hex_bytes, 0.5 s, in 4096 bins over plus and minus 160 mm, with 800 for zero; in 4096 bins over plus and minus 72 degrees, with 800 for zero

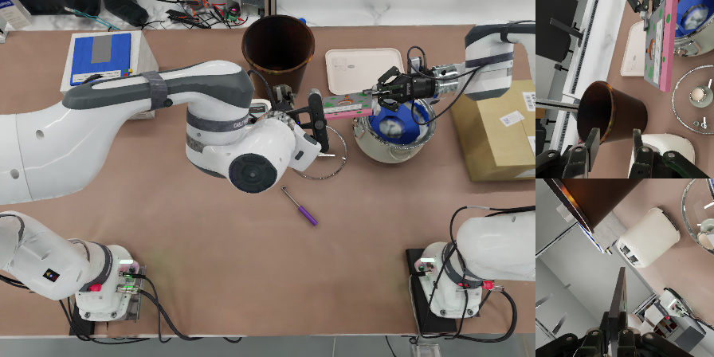R 285 781 551, -98 19 -7, 19 77 -61, 10. L 54 655 431, 24 61 75, 25 71 -66, 35. Camera 1061, -1 94 35, 100 1 0

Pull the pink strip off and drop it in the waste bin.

6E2676C3079A7FF854FF17FE80380D800800800960
